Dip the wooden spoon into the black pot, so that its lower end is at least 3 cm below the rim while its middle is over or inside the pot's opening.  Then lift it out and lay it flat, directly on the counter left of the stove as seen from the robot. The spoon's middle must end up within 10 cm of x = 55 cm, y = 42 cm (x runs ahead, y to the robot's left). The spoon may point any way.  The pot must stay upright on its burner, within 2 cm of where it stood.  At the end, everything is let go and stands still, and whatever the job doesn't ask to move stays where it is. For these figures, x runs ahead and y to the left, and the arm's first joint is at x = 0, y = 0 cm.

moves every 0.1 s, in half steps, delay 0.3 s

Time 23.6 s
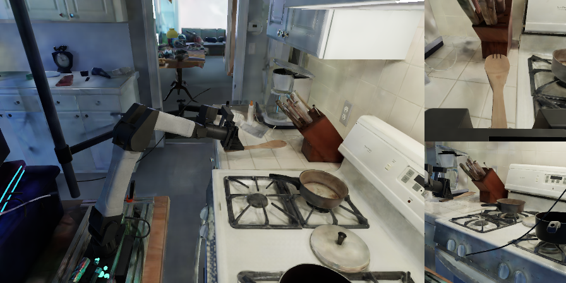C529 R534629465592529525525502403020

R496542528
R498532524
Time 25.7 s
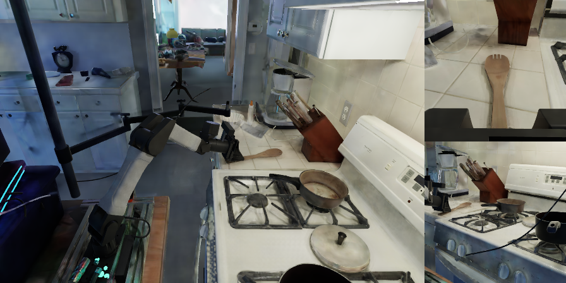C529 R536648475591527530531502405020

R500508494
R499506496
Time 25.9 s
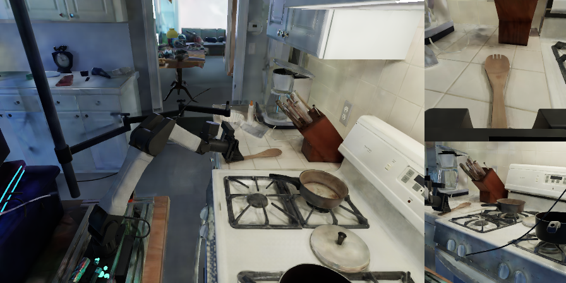C529 R536648476591527530531502405020

R499506496
R500506494
R499506496
R499506496
R499506496
R499506496
R499506496
R499506496
R499504496
R500504497
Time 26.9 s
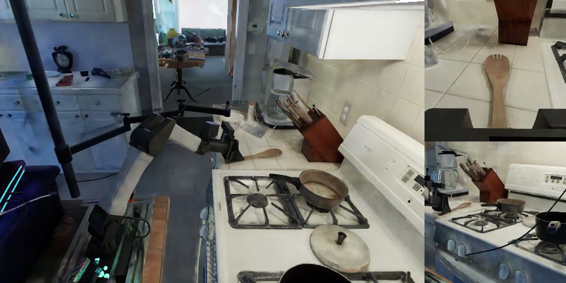C529 R536649475591527530531502405020

R500504497
R500504497
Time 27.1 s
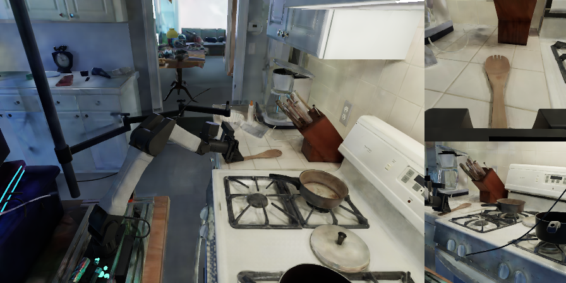C529 R536649475591527530531502405020

R499504499499500501532
R499504499499500501532
R499502499500500500528
R498500507501496501507
R497500508
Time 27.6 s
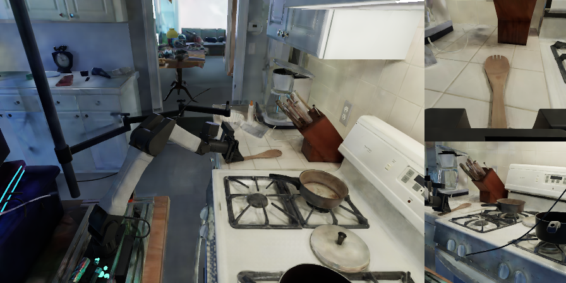C529 R536649475592527529530501405033

R497500508
R497500508
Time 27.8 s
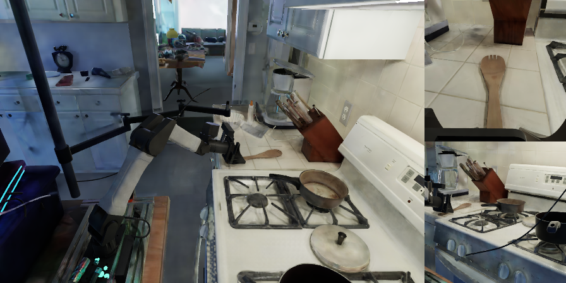C529 R536649474592527527528501404053

R498500507
R498500507
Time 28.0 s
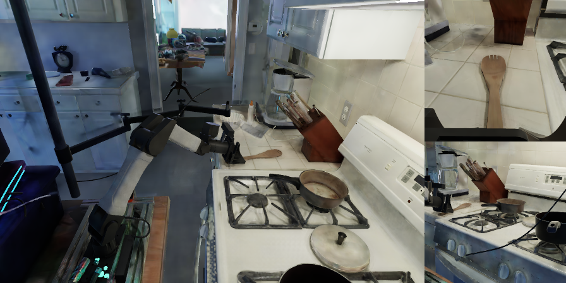C529 R536649474592527528529501404052

R498500507
R498486507
R497472506
R493444507
R488418505
R481396503504498496500
R474376505510500491500
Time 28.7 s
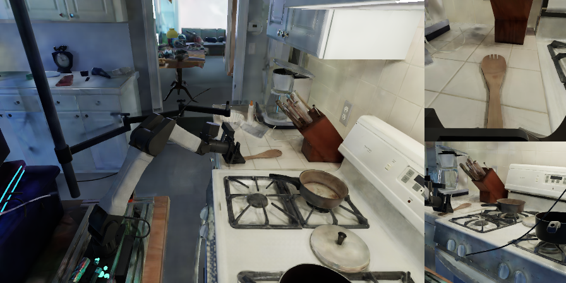C529 R536649474592529528529500404052

R483378511515500486500
R493388510516502485500
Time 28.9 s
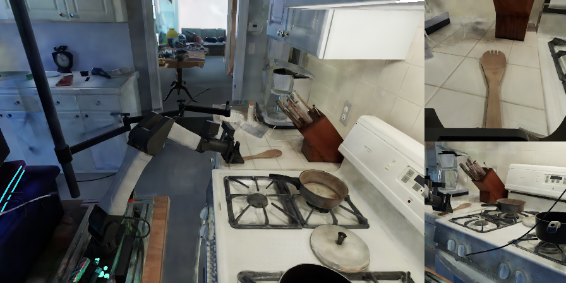C529 R534649473590533528531498405052

R501410504513504488500
R504428499512506489500
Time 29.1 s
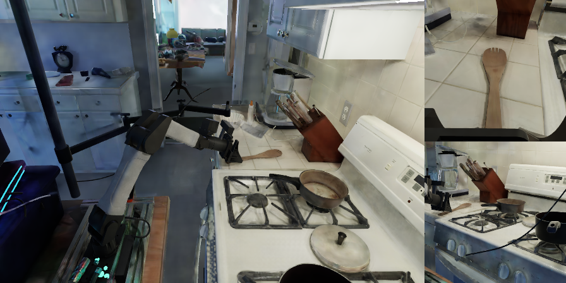C529 R532646473589535529532497405052

R506430500512506489500
R506428500512506489500
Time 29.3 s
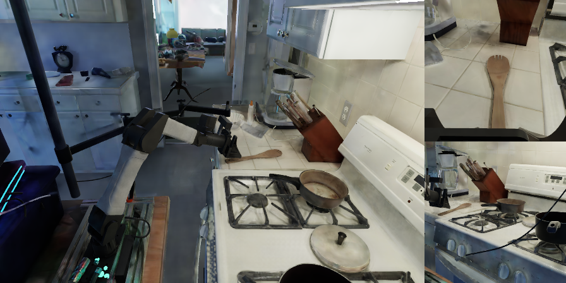C529 R531642474589533530533498406052

R506432503512504489500
R506442503510504491500
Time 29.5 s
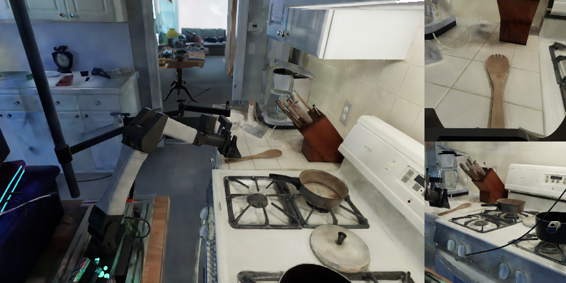C529 R531642473589534530533498406052

R504462504507502493500
R504484504
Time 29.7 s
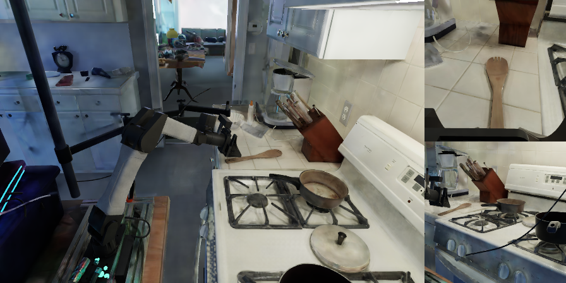C529 R531640473590532530532498405052

R503494506
R503496506
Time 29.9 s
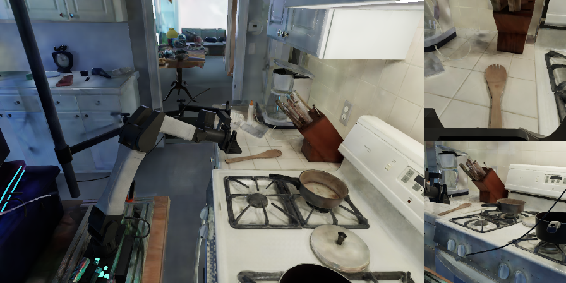C529 R531635473591529530531500405052

R503496506
R503498503
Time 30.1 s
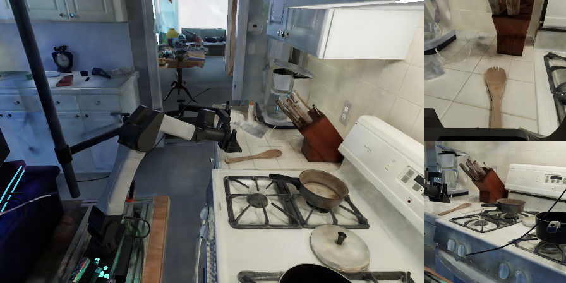C529 R531634473591528530531500405052

hold
R500506500
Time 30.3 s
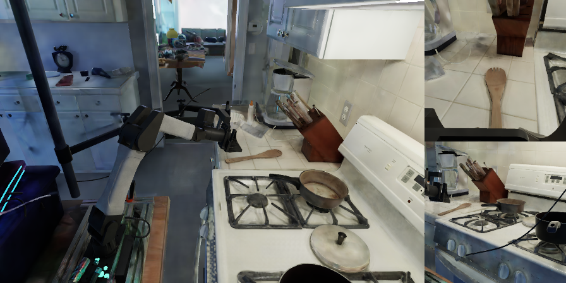C529 R531634473591528530531500405052

R500506500
R500506500
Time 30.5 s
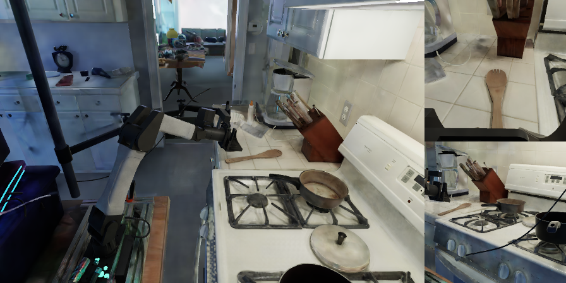C529 R531633474591527530531501405052

R500506500
R500506500
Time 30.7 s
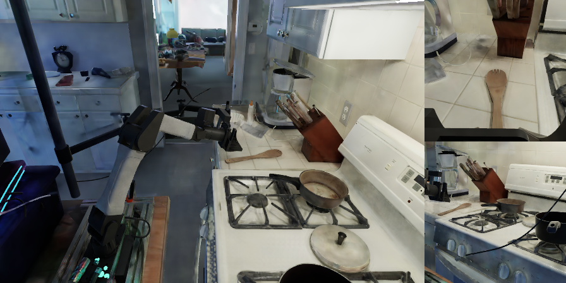C529 R531633474591527530531501405052

R500506500
R500506500
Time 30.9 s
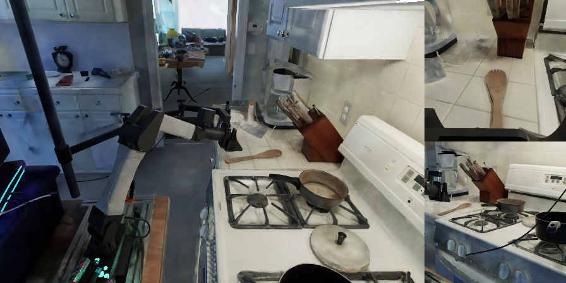C529 R531633474591527530531501405052

R500506500
R500506500
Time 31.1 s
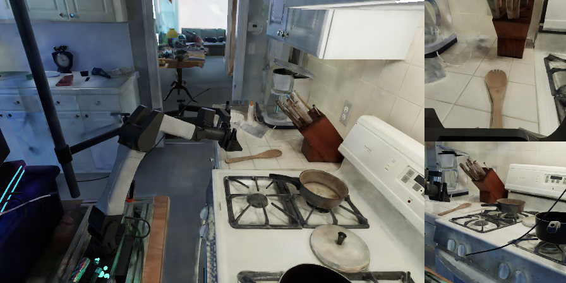C529 R531633474591527530531501405052

R500504500
R500504500
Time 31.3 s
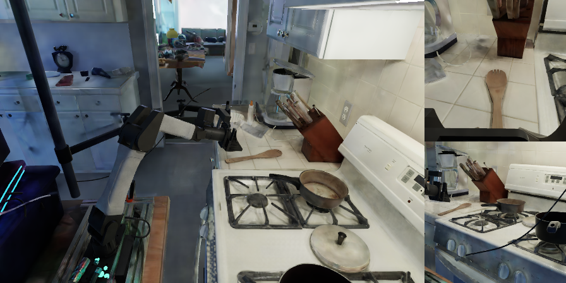C529 R531633474591527530531501405052

R500504500
R500504500
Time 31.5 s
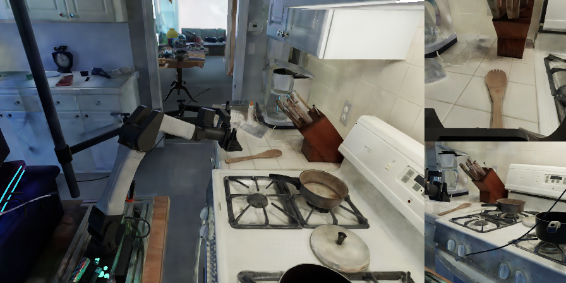C529 R531633474591527530531501405052

R500504500
R500504500
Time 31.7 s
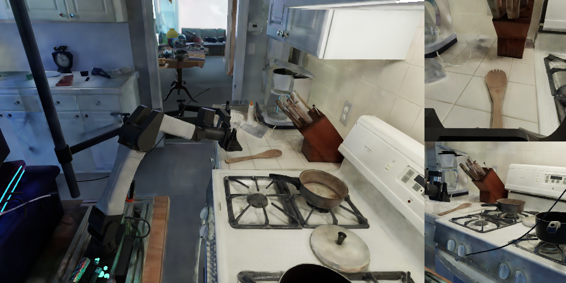C529 R531633474591527530531501405052

R500504500
R500504500
R500504500
R500504500
done
